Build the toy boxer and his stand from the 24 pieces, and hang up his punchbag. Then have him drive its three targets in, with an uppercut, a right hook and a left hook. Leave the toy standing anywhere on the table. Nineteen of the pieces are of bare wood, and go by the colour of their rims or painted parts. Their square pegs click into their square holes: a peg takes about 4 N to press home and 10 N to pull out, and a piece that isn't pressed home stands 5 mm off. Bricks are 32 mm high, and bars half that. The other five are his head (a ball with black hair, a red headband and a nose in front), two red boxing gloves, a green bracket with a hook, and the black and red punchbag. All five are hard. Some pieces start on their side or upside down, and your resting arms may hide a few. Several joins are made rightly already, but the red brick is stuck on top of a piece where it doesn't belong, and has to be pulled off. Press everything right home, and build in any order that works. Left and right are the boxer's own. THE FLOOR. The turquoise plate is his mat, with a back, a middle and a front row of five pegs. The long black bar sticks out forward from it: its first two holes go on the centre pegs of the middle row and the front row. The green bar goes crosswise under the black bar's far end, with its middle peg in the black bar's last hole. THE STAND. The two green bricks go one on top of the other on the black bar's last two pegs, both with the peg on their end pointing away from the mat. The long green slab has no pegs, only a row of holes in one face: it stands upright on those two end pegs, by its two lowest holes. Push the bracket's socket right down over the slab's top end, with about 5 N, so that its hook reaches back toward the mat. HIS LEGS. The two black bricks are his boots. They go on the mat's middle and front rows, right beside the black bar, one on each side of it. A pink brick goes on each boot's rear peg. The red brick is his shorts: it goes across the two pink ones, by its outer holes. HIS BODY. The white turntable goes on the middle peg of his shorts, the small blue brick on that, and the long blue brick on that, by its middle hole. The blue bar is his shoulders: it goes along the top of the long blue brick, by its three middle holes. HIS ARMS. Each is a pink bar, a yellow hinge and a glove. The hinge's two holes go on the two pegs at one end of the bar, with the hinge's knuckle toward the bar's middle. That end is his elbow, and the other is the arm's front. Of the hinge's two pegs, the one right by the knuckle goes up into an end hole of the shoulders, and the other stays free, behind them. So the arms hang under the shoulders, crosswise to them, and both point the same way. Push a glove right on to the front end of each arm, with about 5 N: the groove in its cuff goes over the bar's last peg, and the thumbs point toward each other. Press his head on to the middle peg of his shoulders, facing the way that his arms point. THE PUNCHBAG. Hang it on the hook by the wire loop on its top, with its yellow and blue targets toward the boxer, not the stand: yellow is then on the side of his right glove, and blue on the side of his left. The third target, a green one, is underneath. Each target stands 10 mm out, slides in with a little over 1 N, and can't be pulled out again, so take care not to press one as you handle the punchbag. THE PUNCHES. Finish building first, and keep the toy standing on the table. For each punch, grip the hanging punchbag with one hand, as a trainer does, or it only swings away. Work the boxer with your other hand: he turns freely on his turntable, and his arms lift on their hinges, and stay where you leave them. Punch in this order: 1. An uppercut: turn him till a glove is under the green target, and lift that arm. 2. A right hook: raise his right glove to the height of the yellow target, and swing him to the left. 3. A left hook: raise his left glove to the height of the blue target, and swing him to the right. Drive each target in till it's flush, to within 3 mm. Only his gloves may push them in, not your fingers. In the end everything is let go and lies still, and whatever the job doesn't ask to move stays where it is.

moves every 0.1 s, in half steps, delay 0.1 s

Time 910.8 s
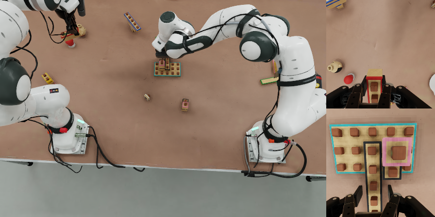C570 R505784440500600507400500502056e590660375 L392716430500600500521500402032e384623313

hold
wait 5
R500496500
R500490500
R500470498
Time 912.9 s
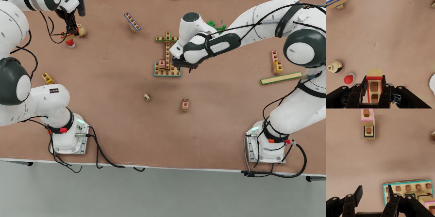C570 R529763399499599485401501512056e610630352 L392716430500600500521500402032e384623313

R502448336486502504500
R500462344488500502500
R496478352492500502500
R495502390496498504500
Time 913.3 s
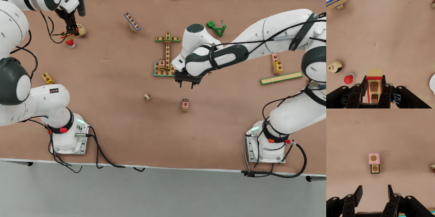C570 R529757373498597476401502515056e613623338 L392716430500600500521500402032e384623313

R491522424
R488526464
R482526488
R478516498
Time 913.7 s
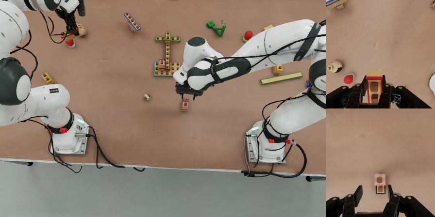C570 R531760360499597474401503514056e614622332 L392716430500600500521500402032e384623313

R472512500
R468506502
R466504502
R466504500
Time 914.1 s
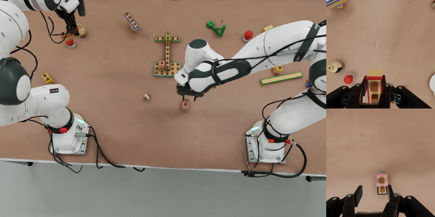C570 R533762359499597475401502515056e614622332 L392716430500600500521500402032e384623313

R466504500
R466504500
R470502500
R476500500
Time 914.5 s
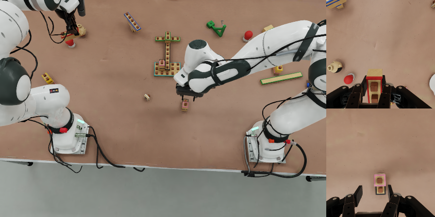C570 R531763359497597476401501515056e614622332 L392716430500600500521500402032e384623313

R482498502
R490498504
hold
hold
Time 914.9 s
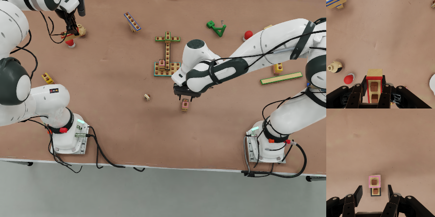C570 R528763359496597475401499515056e613623334 L392716430500600500521500402032e384623313

R506500502
R506500502
R506500502
R506500502
R506500502
R506500502
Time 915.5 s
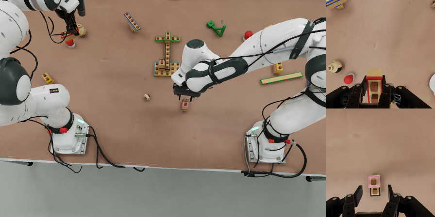C570 R528763359496597475401499515056e612623335 L392716430500600500521500402032e384623313

R506498500
R506498500
R506498500
R506498500
R506498500
R506498500
R504498500
R504498502
R504498502
R504498502
R506508502
R510518504498498500500
R510536500
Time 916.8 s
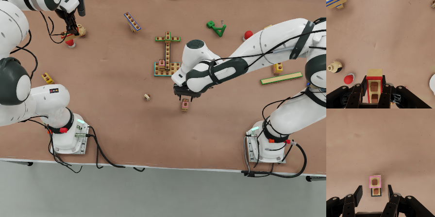C570 R528763359496597474401500514056e612623335 L392716430500600500521500402032e384623313

R506550498
R496564492
R488572486
R482570482
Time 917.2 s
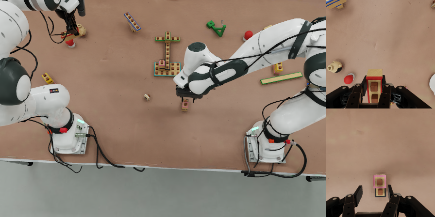C570 R532768359498597475401501513056e612624336 L392716430500600500521500402032e384623313

R478566480
R478552484496500504495
R480542488498500504495
R482528492498500502495
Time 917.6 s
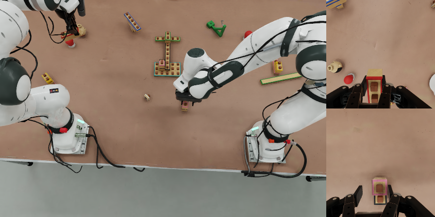C570 R531775357498597475401501513054e609626342 L392716430500600500521500402032e384623313

R484520494
R482516494
R482516494
R482514496
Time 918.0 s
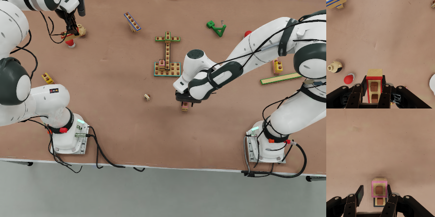C570 R531776357498597475401501513051e608627343 L392716430500600500521500402032e384623313

R484514496
R486512498
R488508500
R492502502498500502460
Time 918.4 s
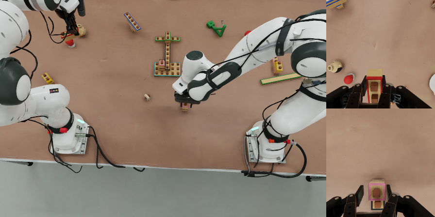C570 R530778356497597474401500513051e607628345 L392716430500600500521500402032e384623313

R496498502500500502460
R500496500500500500460
R504496500502500500465
R504496500500500500468
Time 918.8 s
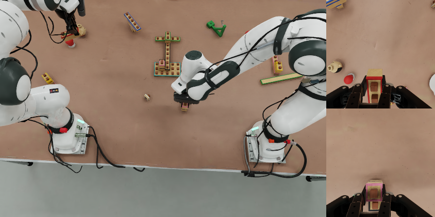C570 R528778356496596474401500513032e606628346 L392716430500600500520500402032e384623313

R504496500500500500468
R504496500500500500468
R504496500
R504496500
R504496500
R504496500
R504496500
R504496500
R504496498
R504496498
R504496498
R504496498
R504496498
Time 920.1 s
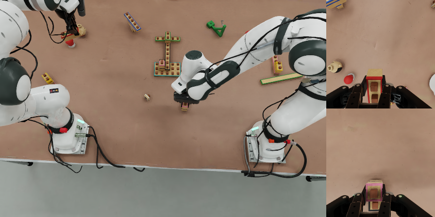C570 R529778357496596474401500514032e606628346 L392716430500600500520500402032e384623313

R504498498
R504498498
hold
hold
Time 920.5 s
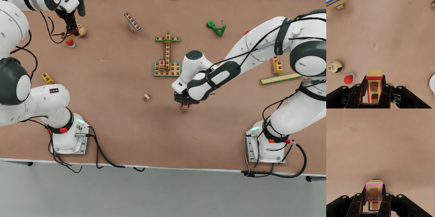C570 R529778356496596474401500514032e607628346 L392716430500600500520500402032e384623313

hold
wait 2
R498496500
R498490500
R498466502
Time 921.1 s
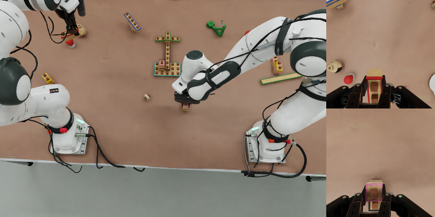C570 R529777356496596474401500513032e607628345 L392716430500600500520500402032e384623313

R496446506
R486418544
R477398582504496500490
R463406628502494500490
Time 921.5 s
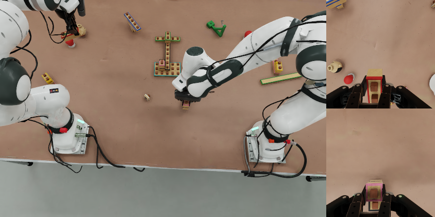C570 R529771358497596473401501513032e609626341 L392716430500600500520500402032e384623313

R454424658500492500490
R448454683500492500490
R444480695498490500490
R438508695496490498490
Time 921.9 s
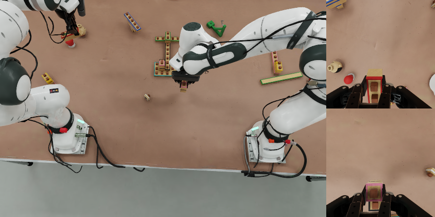C570 R525755379497597476400500509032e612625342 L392716430500600500520500402032e384623313

R434528695494490498490
R434548683494492498490
R438560671494494498490
R451576633496496496490
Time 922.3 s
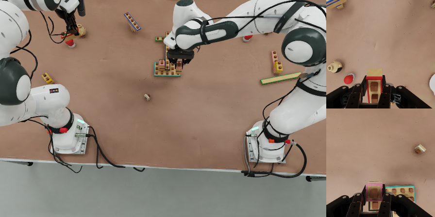C570 R519752404498597475400499505032e608633358 L392716430500600500520500402032e384623313

R461588598498496496490
R473586560500496494490
R480578536502498494490
R488562524502498494490
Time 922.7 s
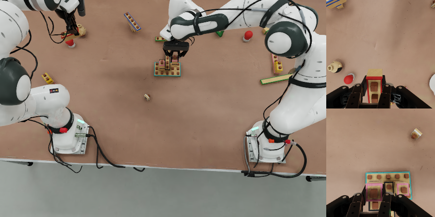C570 R514760417497596472400498503032e603643369 L392716430500600500520500402032e384623313

R492550522504498494490
R494542524506500494490
R496538526506500494490
R496538524506500494490
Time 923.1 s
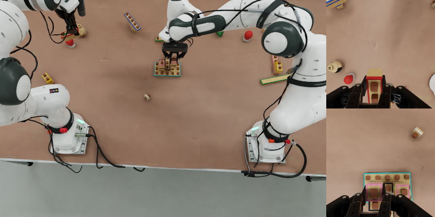C570 R514762416498596471400498503032e602645371 L392716430500600500520500402032e384623313

R498538524504500494490
R498540524504500494490
R496536520
R494530512
R494516506
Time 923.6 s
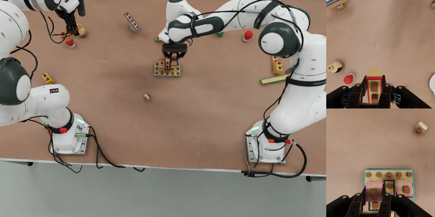C570 R514766419500596473400500501032e601648372 L392716430500600500520500402032e384623313

R496504502
R498494502
R502490500
R504492498
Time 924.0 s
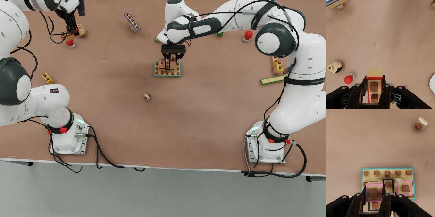C570 R513768420500596473400501503032e599650373 L392716430500600500520500402032e384623313

R506494496
R506494494
R506494494
R506494494
R506494494
R506496494
R506498494
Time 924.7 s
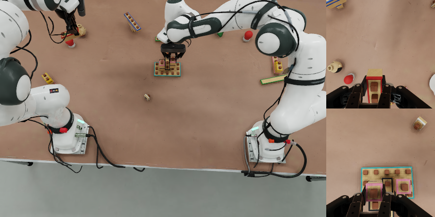C570 R512767420500596474400500503032e599650373 L392716430500600500520500402032e384623313

R506498494
R504500496
hold
hold
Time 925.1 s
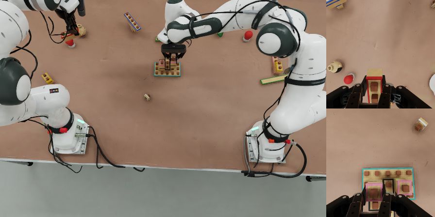C570 R513767419500596474400501502032e600649373 L392716430500600500520500402032e384623313

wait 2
R500502502
R502504502
R502506500
R504510500500500502490
R502512500
R500512502
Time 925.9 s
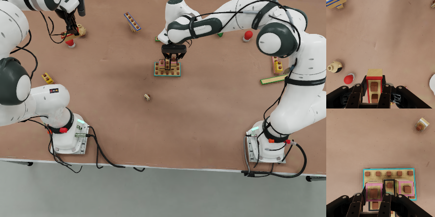C570 R514768419501596473400502503032e600649373 L392716430500600500520500402032e384623313

R496508504
R494508504
R494506504
R494508504
R494508504
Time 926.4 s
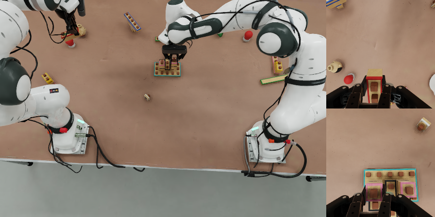C570 R514768419501596473400502503032e600649373 L392716430500600500520500402032e384623313

R494508504
R494506504
R494506504
R494508504
R494508504
R494508504
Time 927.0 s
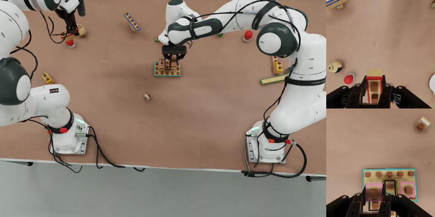C570 R514769419500596473400501503032e600649373 L392716430500600500520500402032e384623313

R496508504
R496508504
R496508502
R496508502
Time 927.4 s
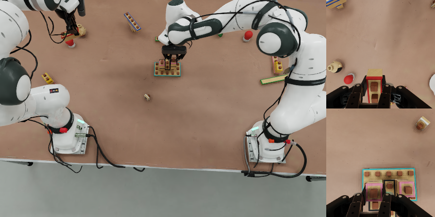C570 R514769419500597474400501503032e600649373 L392716430500600500520500402032e384623313

R496506502
R496504504
R496502504
R496500504
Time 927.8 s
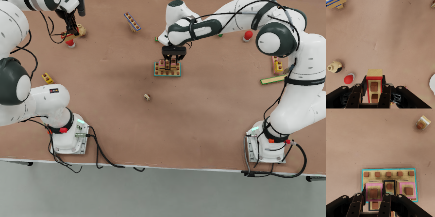C570 R514770419500596473400500503032e600650373 L392716430500600500520500402032e384623313

R496500504
R496500504
R496502502
hold
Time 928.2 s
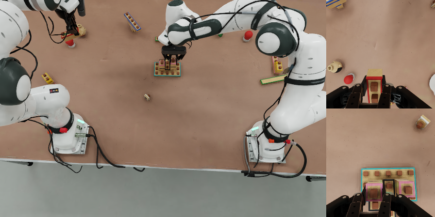C570 R513770419499596474400500503032e600650374 L392716430500600500520500402032e384623313

R498504498
R498502498
R498502496
hold
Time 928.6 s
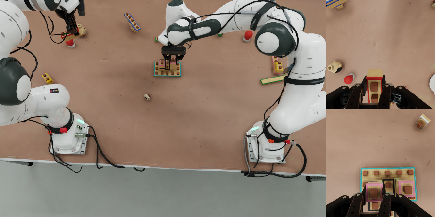C570 R513771420499596474400500503032e599651374 L392716430500600500520500402032e384623313

hold
R500500498
hold
R500502498
hold
R502502500
R502504500
R502506500
R502506500
R500508500
R500508502
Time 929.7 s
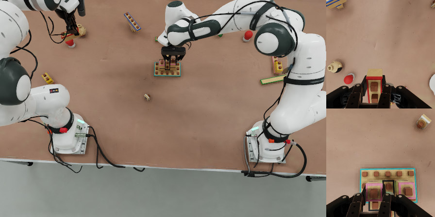C570 R513772419500596473400500502032e599651374 L392716430500600500520500402032e384623313

R500506502
R500506502
R500506502
R500504502
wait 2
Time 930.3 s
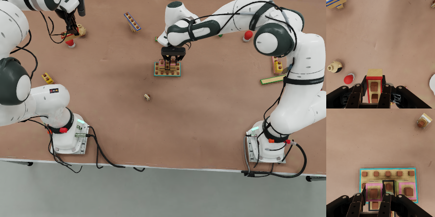C570 R513772419500596473400500502032e599651374 L392716430500600500520500402032e384623313

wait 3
R502510500
R504522498498500500490
R506534496496500500490
R508542496494500500490
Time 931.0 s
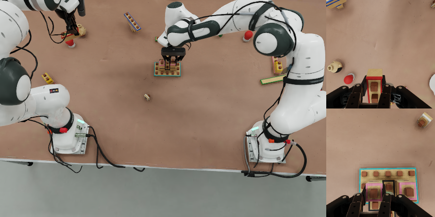C570 R513773419500596473400500502032e599652375 L392716430500600500520500402032e384623313

R510550494492500500490
R510558494492500500490
R510554494492500500490
R508550494492500500490
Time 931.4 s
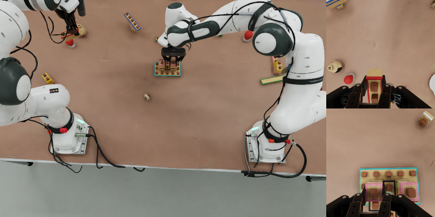C570 R513774419500596473400501503032e599653375 L392716430500600500520500402032e384623313

R508550494492500500490
R508550494492500500490
R508550494492500500490
R508550494492500500490
R508550494492500500490
R508550494492500500490
R508550494492500500490
R508550494492500500490
R504522498496500500490
R500492502500500500490
R502492502
R502492502
R502492502500500500524
R502492502500500500524
R502492502500500500524
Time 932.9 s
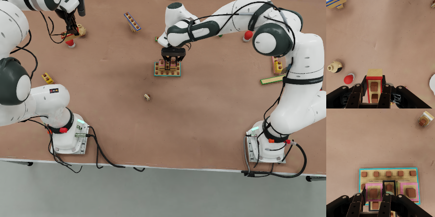C570 R513774419500596472400501503035e598653375 L392716430500600500520500402032e384623313

R502494502500500500518
R504496498500500500505
R504498496
R504498494
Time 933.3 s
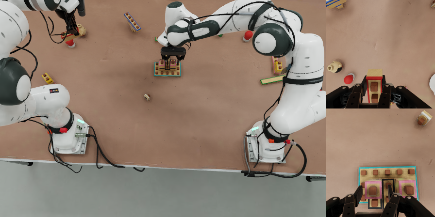C570 R513774420499596473400500503056e598653375 L392716430500600500520500402032e384623313

R504498494
R504498494
R504498494
R504498494
R504498494
R504498496
R504498496
R502496498
R502496498
hold
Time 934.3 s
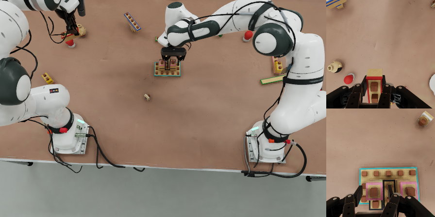C570 R513774420500596473400501503056e599652375 L392716430500600500520500402032e384623313

hold
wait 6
R496494502 L518504502
R496490504 L536508502
R498466510 L580518507
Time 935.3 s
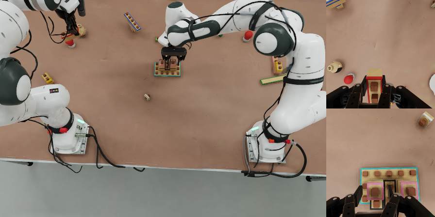C570 R513773420500596473400501503056e599652375 L392716430500600500520500402032e384623313

R498444516 L620528515500500502490
R526414536498504500500 L662538522500504500490
R551394553500506500500 L690546530500506500490
R593408569500512500515 L700552530498508498490
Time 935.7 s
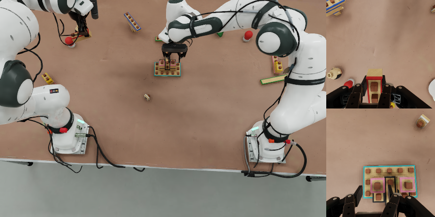C570 R515766422500596474400501504056e601649374 L407718430496600502519502402032e386622315

R625428577500516502515 L700554528496508500490
R649462572500520502515 L690556496496510500490
R665486568500522500500 L684558466496510500490
R667502562500524500500 L686560458496512500490
